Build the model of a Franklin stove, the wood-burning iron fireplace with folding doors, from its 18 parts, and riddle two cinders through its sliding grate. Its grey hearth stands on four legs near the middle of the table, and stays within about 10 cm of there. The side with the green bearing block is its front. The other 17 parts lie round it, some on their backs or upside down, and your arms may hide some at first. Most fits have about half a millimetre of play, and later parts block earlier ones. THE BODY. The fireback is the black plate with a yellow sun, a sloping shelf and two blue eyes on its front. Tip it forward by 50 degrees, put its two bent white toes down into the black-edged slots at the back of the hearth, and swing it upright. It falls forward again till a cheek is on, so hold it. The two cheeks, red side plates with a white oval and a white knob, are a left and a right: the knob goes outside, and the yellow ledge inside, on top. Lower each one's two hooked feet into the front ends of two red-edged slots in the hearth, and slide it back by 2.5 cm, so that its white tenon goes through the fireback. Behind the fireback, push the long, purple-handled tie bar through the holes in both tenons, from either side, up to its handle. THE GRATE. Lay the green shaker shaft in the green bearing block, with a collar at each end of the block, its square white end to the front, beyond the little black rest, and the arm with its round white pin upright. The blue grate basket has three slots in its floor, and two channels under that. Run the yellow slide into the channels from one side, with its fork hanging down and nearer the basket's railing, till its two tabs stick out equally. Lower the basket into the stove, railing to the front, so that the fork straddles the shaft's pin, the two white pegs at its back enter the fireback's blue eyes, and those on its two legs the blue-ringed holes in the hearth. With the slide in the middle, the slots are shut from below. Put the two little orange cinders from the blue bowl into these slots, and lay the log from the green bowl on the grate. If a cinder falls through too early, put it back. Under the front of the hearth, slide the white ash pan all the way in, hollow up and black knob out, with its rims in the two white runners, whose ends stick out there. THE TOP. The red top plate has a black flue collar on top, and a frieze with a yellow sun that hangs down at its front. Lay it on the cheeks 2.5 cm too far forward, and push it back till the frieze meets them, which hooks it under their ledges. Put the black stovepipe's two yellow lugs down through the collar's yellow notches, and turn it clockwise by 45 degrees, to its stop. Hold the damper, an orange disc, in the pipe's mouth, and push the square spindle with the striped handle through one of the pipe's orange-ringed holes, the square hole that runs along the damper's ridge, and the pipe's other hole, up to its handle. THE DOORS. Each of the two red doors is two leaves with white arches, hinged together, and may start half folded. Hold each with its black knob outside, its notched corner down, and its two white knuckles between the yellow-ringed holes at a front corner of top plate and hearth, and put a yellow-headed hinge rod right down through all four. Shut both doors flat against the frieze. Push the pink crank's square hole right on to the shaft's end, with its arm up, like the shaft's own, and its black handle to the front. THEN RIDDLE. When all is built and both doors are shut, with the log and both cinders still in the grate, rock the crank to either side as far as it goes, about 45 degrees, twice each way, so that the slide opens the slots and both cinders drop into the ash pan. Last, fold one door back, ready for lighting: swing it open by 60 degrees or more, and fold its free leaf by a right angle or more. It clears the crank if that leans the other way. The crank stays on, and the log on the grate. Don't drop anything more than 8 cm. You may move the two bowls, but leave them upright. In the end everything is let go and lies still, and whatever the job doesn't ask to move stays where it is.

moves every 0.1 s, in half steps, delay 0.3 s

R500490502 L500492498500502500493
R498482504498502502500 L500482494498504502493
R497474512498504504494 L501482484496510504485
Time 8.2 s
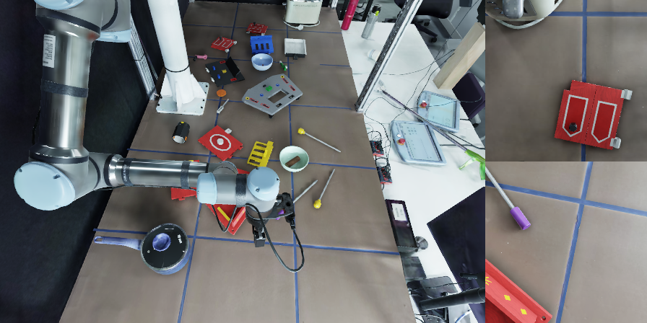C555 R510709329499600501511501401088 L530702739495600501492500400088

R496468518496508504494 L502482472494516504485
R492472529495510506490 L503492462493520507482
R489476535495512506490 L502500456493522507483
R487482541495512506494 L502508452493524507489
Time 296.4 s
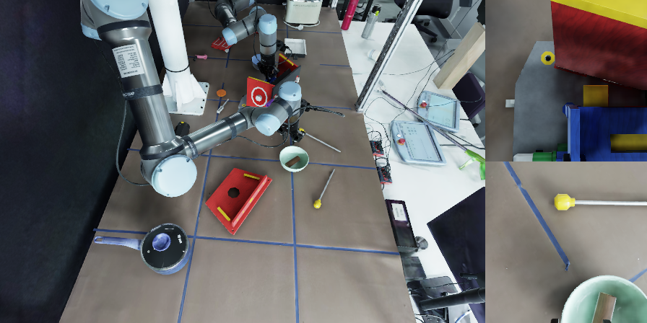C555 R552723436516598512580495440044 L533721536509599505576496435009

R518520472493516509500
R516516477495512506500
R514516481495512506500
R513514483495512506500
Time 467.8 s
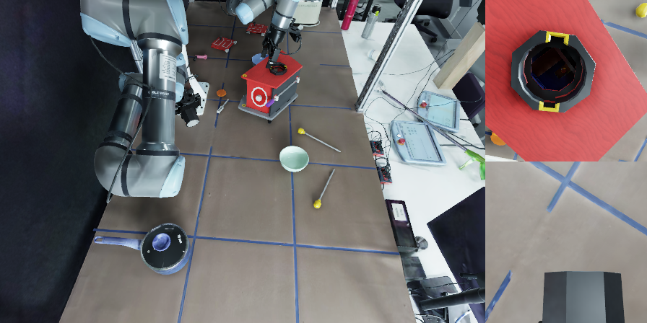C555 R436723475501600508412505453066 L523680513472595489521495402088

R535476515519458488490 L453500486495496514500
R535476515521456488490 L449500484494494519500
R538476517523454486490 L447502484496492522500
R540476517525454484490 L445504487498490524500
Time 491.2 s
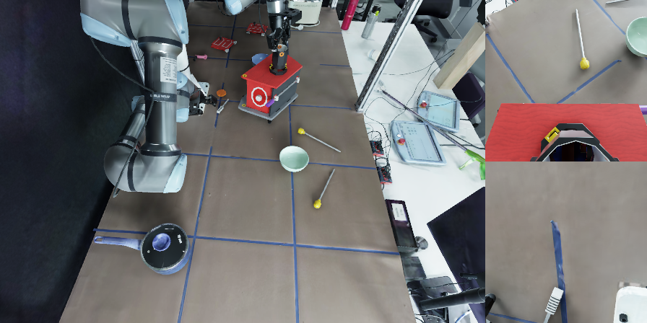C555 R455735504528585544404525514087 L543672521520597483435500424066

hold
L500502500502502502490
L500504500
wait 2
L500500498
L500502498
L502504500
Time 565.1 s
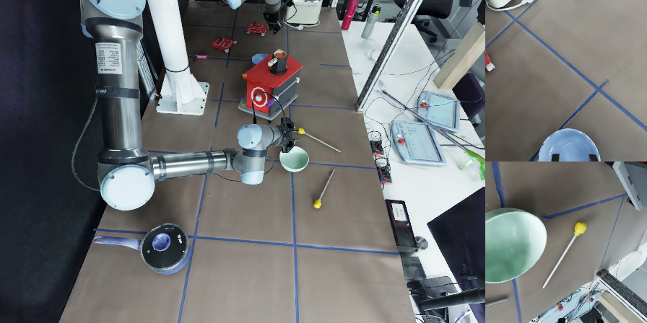C555 R555701425565556551497435576031 L542693608513591539564523426030

R517518460506504501500 L494514551
R513516465506504501500 L494514551
R510512473 L496514552
R506508481 L496514552502502500500
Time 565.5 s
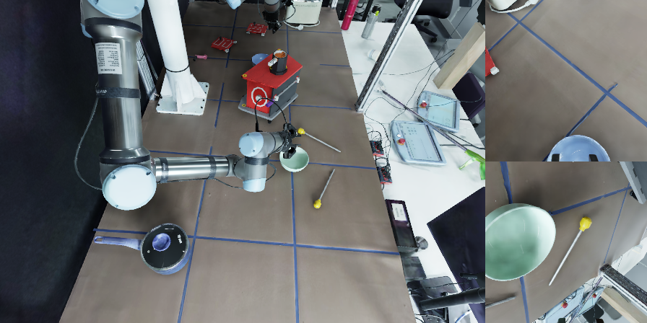C555 R557703420566555551499433574031 L541694614513591540563524426030

R505504490 L496514552
R503502494 L494514553
R504502496 L494514553502502500500
R502500496 L494516553502502502500
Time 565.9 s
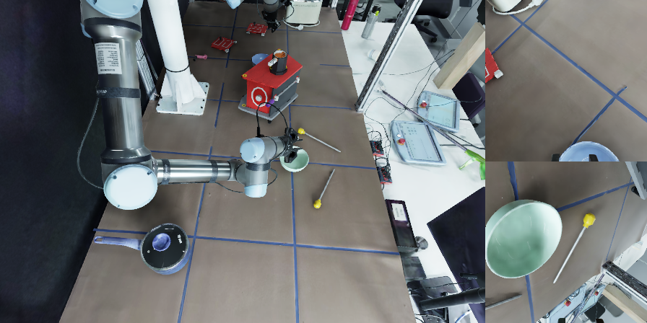C555 R558705417566554552500431573031 L541696619513590541562525426030

L494516553
L494514551502504502500
L494514551
L494514551
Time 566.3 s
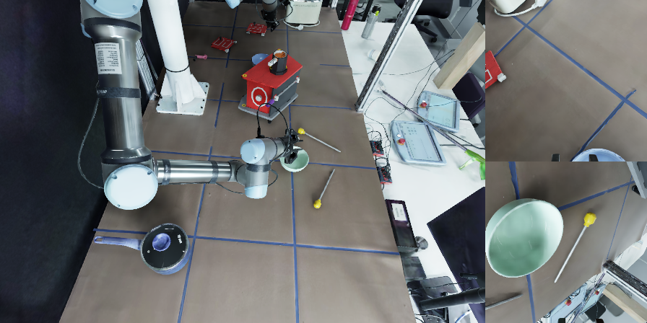C555 R559705417566554552500431572031 L540698625513590541561525425030

L494514551500504502500
L496514552
L494514553500504502500
L494516553
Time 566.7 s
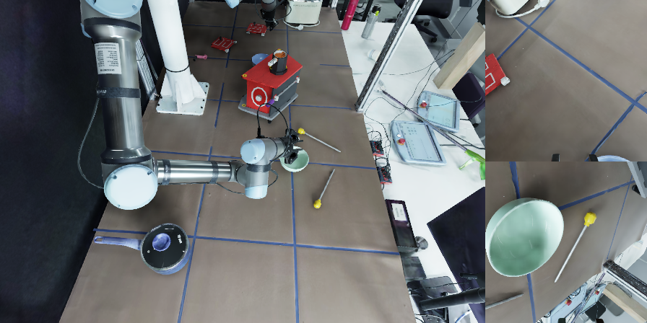C555 R559705416566554551500431572031 L539700631513590541560526424030

L494516551500504502500
L494516551
L494514551498506500505
L494514551498506500505
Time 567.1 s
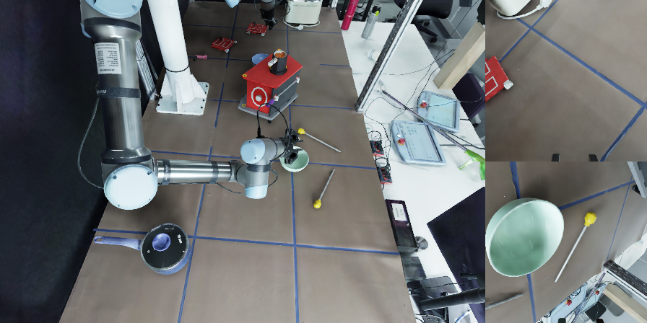C555 R559705416566554551500431572031 L538702636513590541558526423030

L494514551498506500505
L494514551498506502505
L494514551
L494516551498506502500
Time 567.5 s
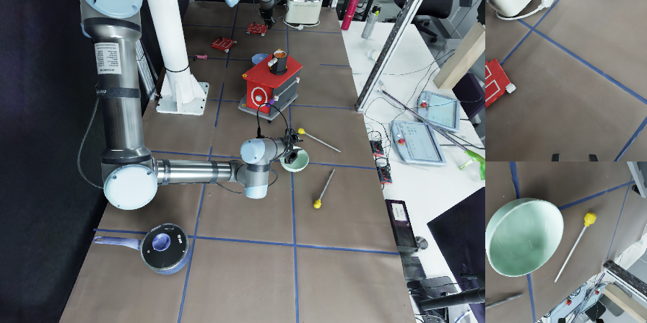C555 R559705416566554551500431572031 L538703642514590540557526422031

L494516551498506502500
L494516551498506502500
L494516551498506502500
L494514551496506502500
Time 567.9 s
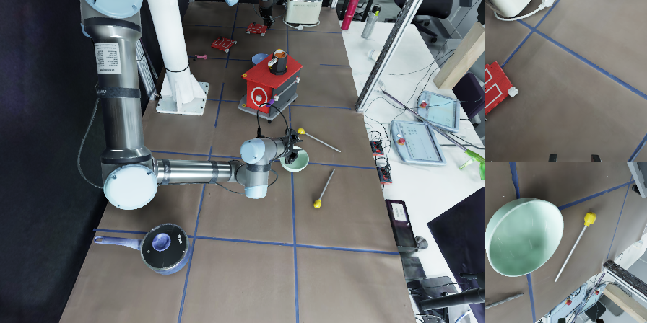C555 R559705416566554551500431572031 L537705647514591539554526420034

L494514551496506500500
L494514551496508500500
L494516551496508500500
L494516551496508502500
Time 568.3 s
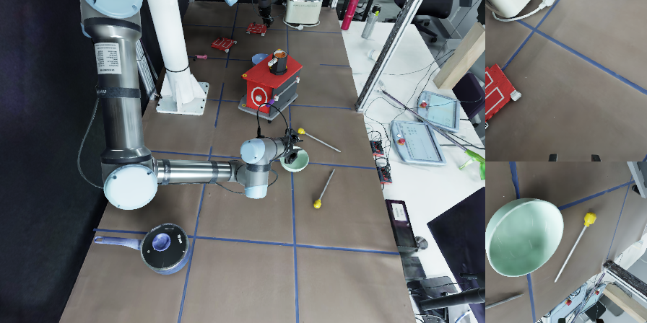C555 R559705417566554551500431572031 L536707653515591538552525418034

L494516551496508502500
L494516551496508502500
L494516553496508502500
L494518553496508500500
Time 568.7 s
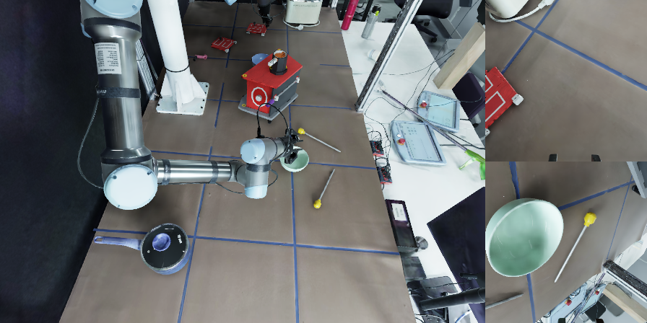C555 R559705417566554551500431572031 L536709658516592535549524416034

L494518553496508500500
L494518553496508500500
L494518553496510500500
L494518553496510500500
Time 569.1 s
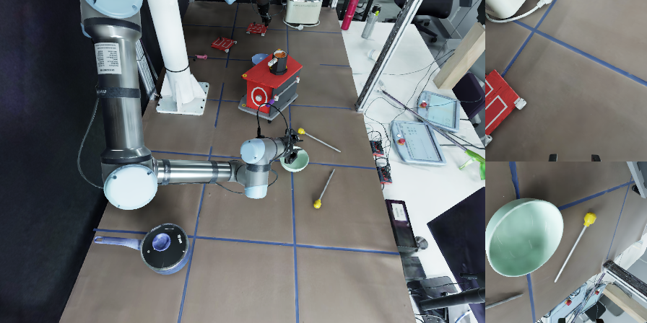C555 R559705417566554551500431572031 L535711664516593533545522414034

L494518553496510502500
L494516553496510502500
L492516553494510500500
L492516553494510500500
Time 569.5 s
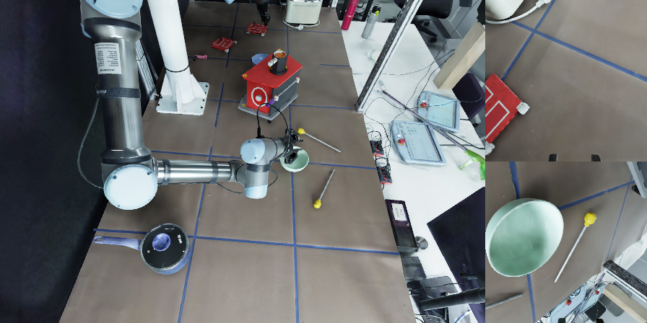C555 R559705417566554551500431572031 L535713669518594530542520411034

L492518553494510500500
L492518553494512500500
L492518553494512500500
L492518553494512500500
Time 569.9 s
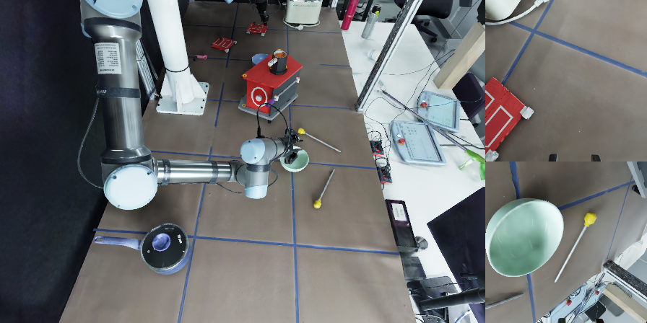C555 R559705416566554551500431572031 L534714674519594527538519409034

L492516555494512499500
L492516553494512499500
L492516553494512499500
L490516553494512499500
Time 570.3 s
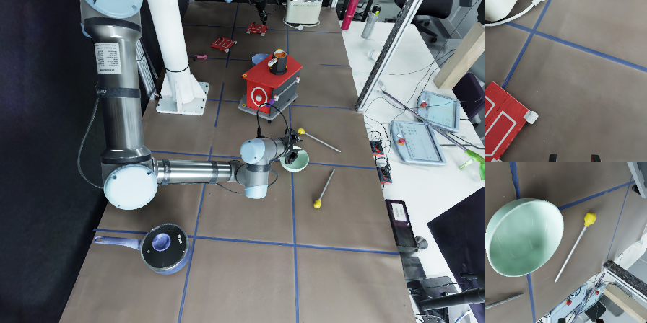C555 R559705416566554551500431572031 L533716679520595524533516407034

L490516553494512499500
L490516553494514499500
L490516553494514499500
L490516553494514499500
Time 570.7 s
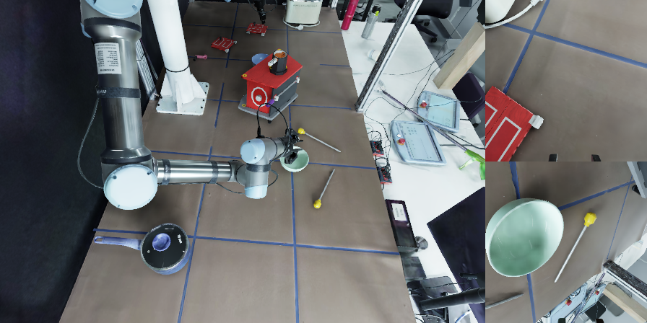C555 R559705416566554551500431572031 L533718685522596520528513405034

L488516555494514499500
L488514553494512499500
L488514553494514497500
L488514553494514497500
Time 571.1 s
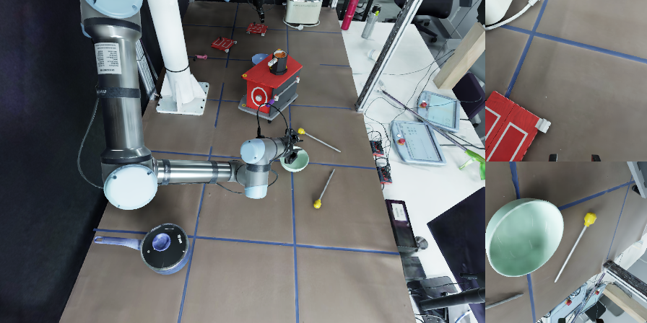C555 R559705416566554551500431572031 L532720691524596515522510403034

L486512553494514495500
L486512553494514495500
L486512553494514495500
L484512553494514497500
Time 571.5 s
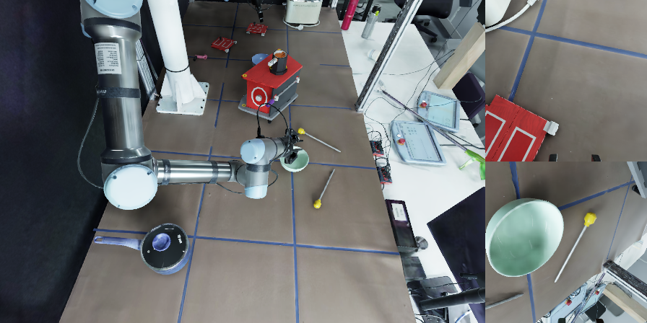C555 R559705416566554551500431572031 L531722697526596510516506401034

L484512553494514497500
L484512553494514497500
L484512553494514495500
L484512553496514494500
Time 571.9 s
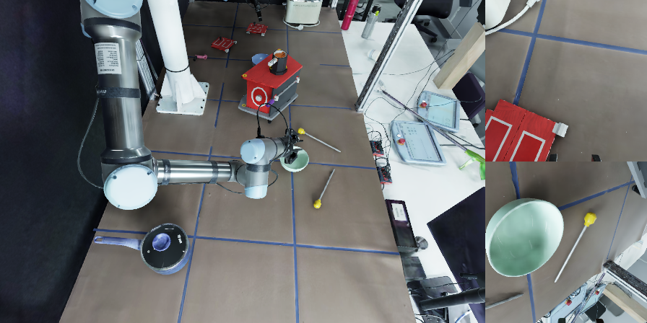C555 R559705416566554551500431572031 L529723702529596506510503401034

L482510554496514494500
L482510554496514494500
L480510554496514494500
L480510554496512494500
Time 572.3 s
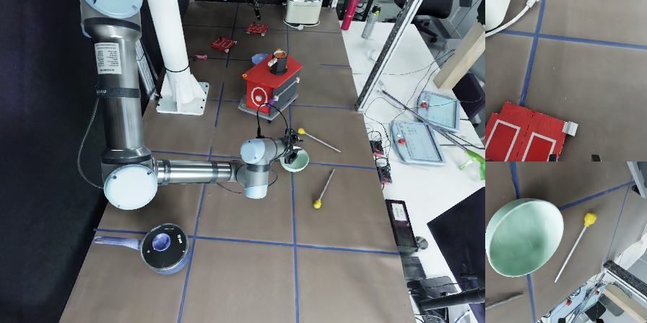C555 R559705416566554551500431572031 L528724708531595501503500400034

L480510554495512492500
L480508552495512492500
L480508552495512492500
L478506552495512492500
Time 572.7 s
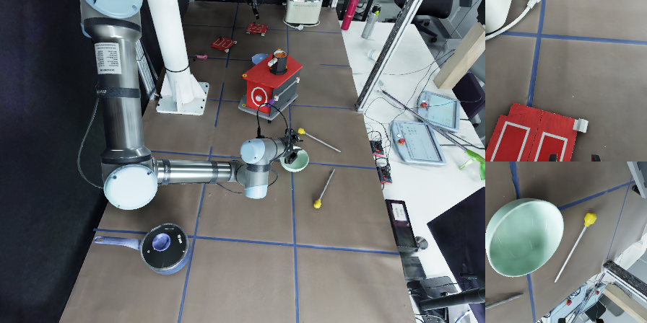C555 R559705416566554551500431572031 L526725713534594497497498400034

L478506552497512492500
L476506552497512492500
L476506552497512492500
L476506552497512492500
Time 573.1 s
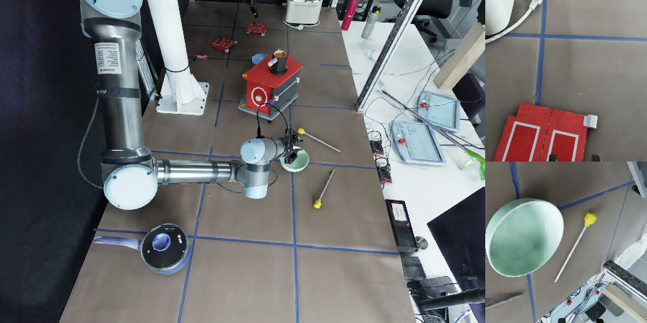C555 R559705416566554551500431572031 L524726718537593493492496400034

L476506552498512494500
L476506550498512494500
L476508550498510494500
L474508550497510492500
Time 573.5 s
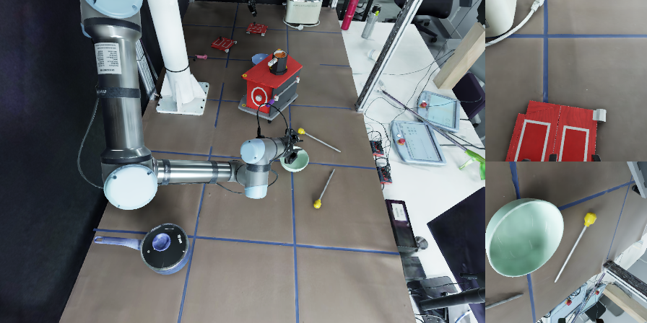C555 R559705416566554551500431572031 L522727724539591490486495401034

L474508548499510492500
L476506546499508492500
L478506544500508494500
L479506542500506494500
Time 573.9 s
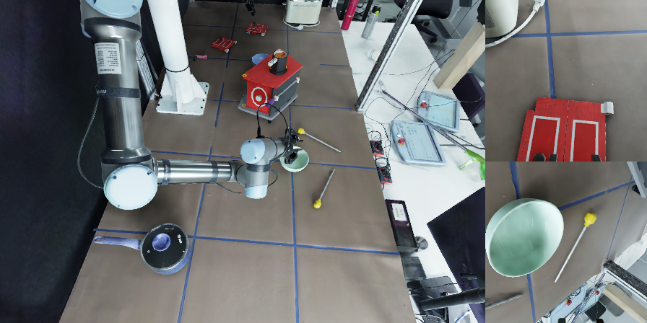C555 R559705416566554551500431572031 L519728729541590486481494402034

L481506540500506494500
L483504534500504496500
L484504529500504496500
L486506527
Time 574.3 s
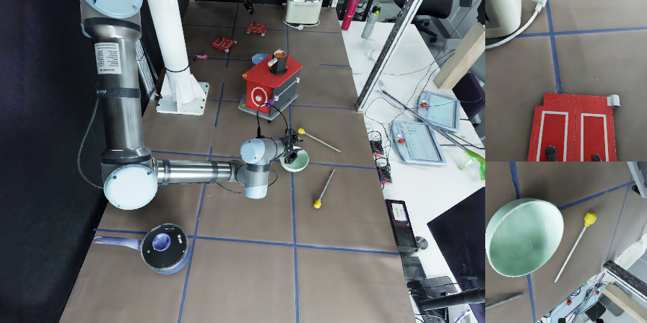C555 R559705416566554551500431572031 L517728734544589484477494403034

L500500500500500500500
hold
L502498496
L502498496
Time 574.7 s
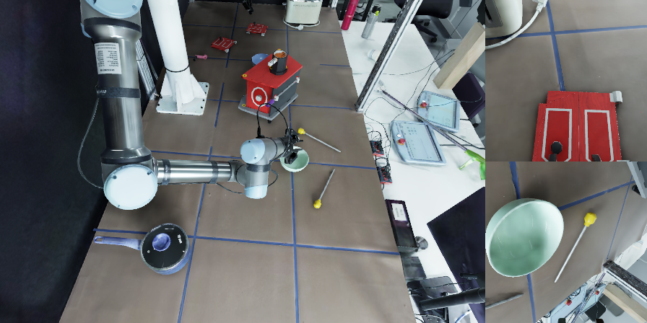C555 R559705416566554551500431572031 L516729736544588483475494403034

hold
hold
hold
L498502504
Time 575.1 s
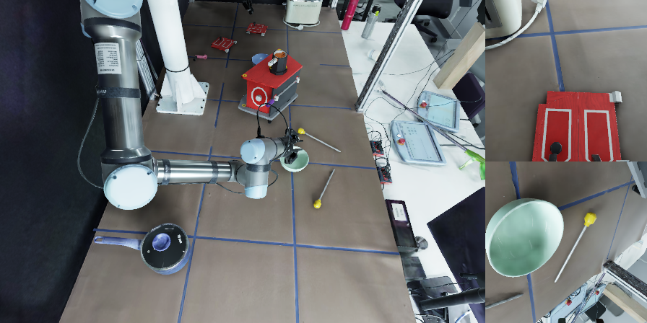C555 R559705416566554551500431572031 L516729735545588483475494403034

L498502504
L500504500500492500500
L502508496500486500500
L503516490502474496500
L507524483501466492500
L507520483504462480500
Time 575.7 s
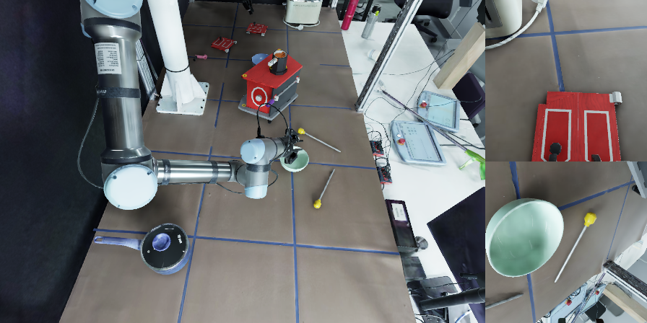C555 R559705416566554551500431572031 L516729735545588484476494403034

L505516486506460469500
L501508494511458469500
L496498500518458470500
L490500505520454478500
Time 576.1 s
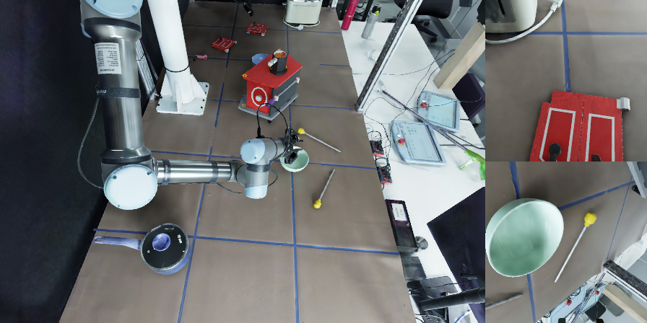C555 R559705416566554551500431572031 L517731734549587491489496401034

L487506509521450486500
L489506507515460491500
L487510507511462493500
L486512505507466493500
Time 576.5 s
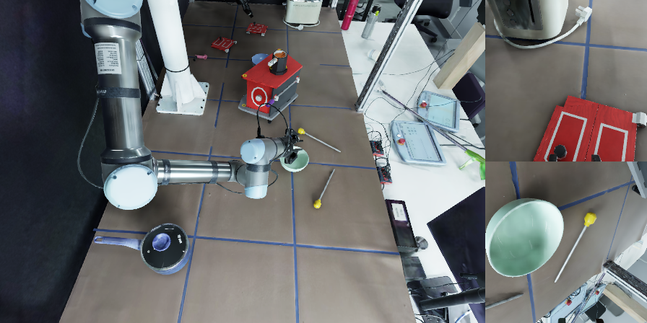C555 R559705416566554551500431572031 L516733734558581504505502400034

L484514505507468493500
L486512505505472494500
L486512503503474492500
L486510501503476490500
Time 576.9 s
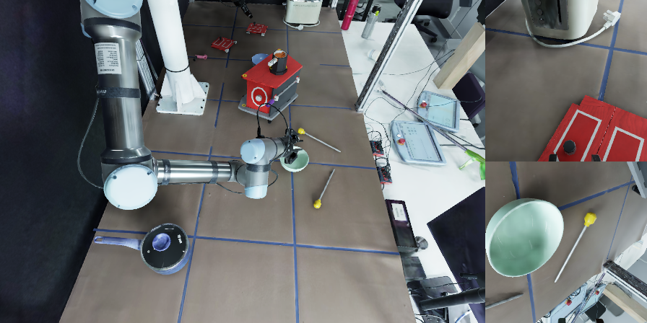C555 R559705416566554551500431572031 L515734735559578521525508403034

L486510499501478488500
L488508499501480488500
L488508499501482488500
L492506499501486490500
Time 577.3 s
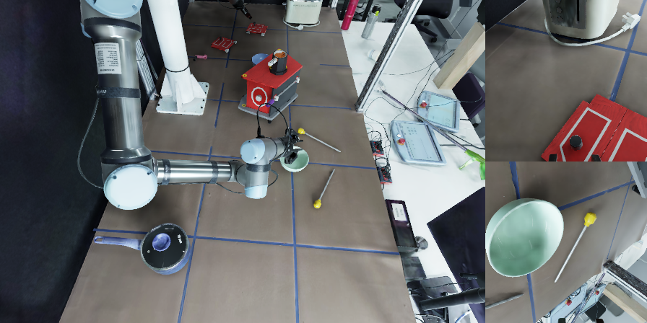C555 R559705416566554551500431572031 L513736735558576530536508407034

L492504497499490490500
L494502495499492488500
L494502495499494488500
L493502493499494488500
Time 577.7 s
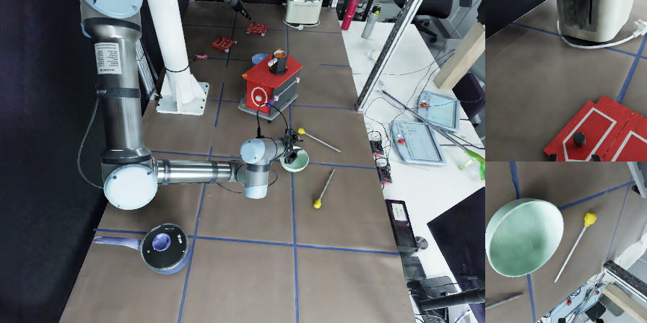C555 R559705416566554551500431572031 L511737735560573534544507410034

L495502492497496488500
L495500492497496490500
L495500492497496490500
L496500494497496490500
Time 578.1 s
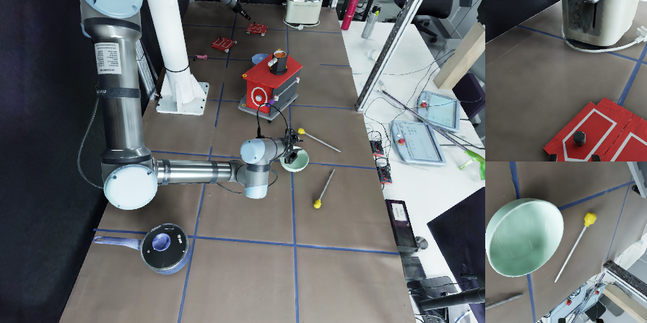C555 R559705416566554551500431572031 L511737735562570536546505411034

L496500494499496490500
L496500496499496492500
L500502494499498492500
L501502494497500492500
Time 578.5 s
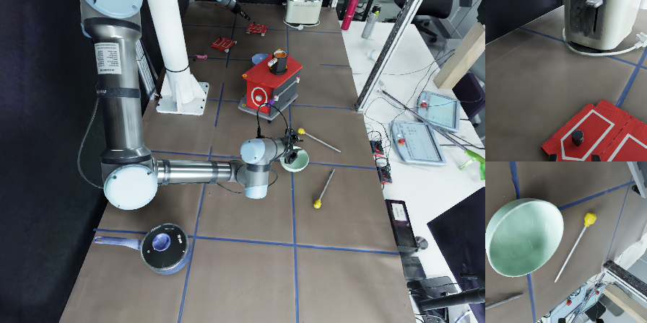C555 R559705416566554551500431572031 L510737734564567536548501412034

L503504494497500492500
L503504494497502492500
L504504496498502494500
L502504498
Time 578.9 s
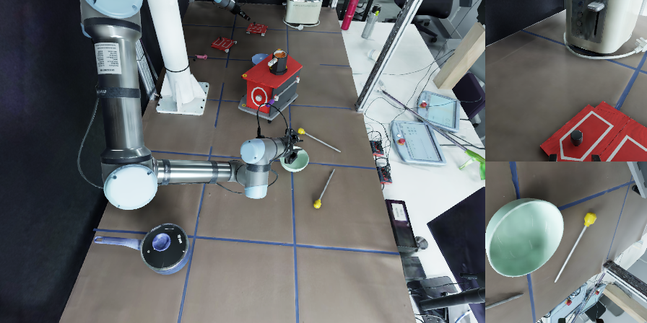C555 R559705416566554551500431572031 L510737733566565537549499413034

L502504498
hold
hold
hold
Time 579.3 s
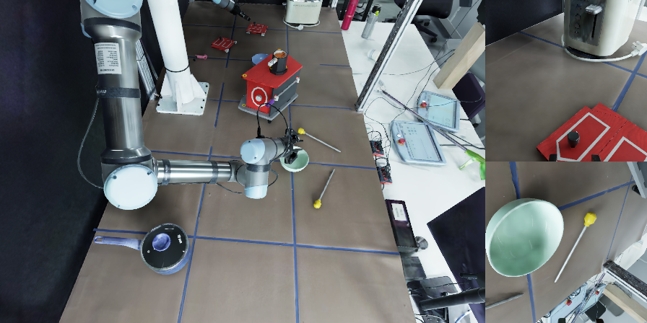C555 R559705416566554551500431572031 L510737733568564536549497413034

hold
hold
hold
hold
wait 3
